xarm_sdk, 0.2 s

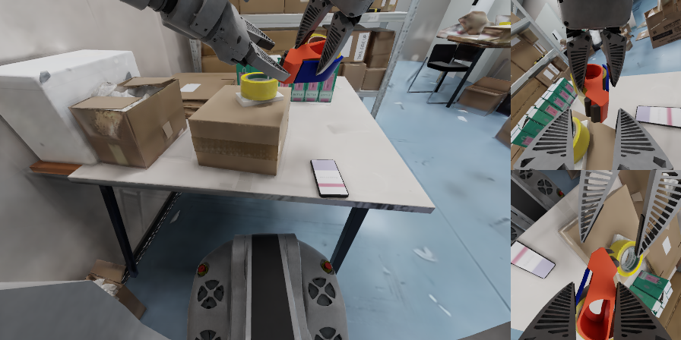R 295 -105 1066, 48 19 -85, 67 55 50, 70. L 268 -23 1066, 59 -66 -47, -78 -32 -54, 79. Base. Camera -233 27 1162, 78 0 -63, -1 -100 -2
right.set_servo_cartesian([295.5, -104.6, 1065.6, 149.6, 7.9, 124.8])
right.set_gripper_position(495)
left.set_servo_cartesian([267.9, -23.0, 1066.3, -131.0, -44.5, -106.5])
left.set_gripper_position(559)
base.move(0.0, 0.0, 0.0)

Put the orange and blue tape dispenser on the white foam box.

right.set_servo_cartesian([295.4, -104.6, 1065.5, 149.7, 7.9, 124.8])
right.set_gripper_position(208)
left.set_servo_cartesian([266.0, -26.6, 1066.9, -130.7, -44.3, -107.2])
left.set_gripper_position(569)
base.move(0.1, 0.0, 0.0)
